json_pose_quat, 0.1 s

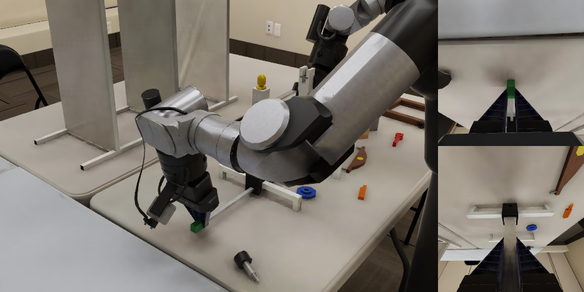R 383 -106 111, 1 45 -89, -100 0 -1, 24. L 382 290 23, 1 -21 -98, 100 1 1, 16. Camera -206 912 640, 58 -68 -45, -76 -65 0
{"right": {"position": [0.383, -0.106, 0.111], "rotation": [0.167, -0.688, 0.687, 0.162], "gripper": 0.024}, "left": {"position": [0.382, 0.290, 0.023], "rotation": [0.078, 0.700, 0.706, -0.074], "gripper": 0.016}}

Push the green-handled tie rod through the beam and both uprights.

{"right": {"position": [0.382, -0.106, 0.111], "rotation": [0.166, -0.688, 0.687, 0.162], "gripper": 0.000}, "left": {"position": [0.382, 0.281, 0.023], "rotation": [0.078, 0.701, 0.705, -0.074], "gripper": 0.000}}
